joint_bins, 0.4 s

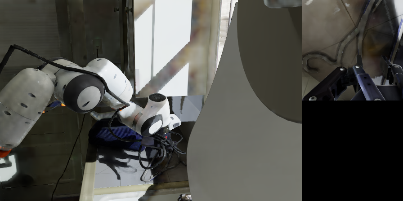R joints 15 40 18 -98 -3 156 -25, 628 420 70, 19 31 -93, -83 56 2, 35. Camera 291 -663 693, 23 92 -30, 97 -25 0

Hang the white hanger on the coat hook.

129 134 128 135 127 127 125 102
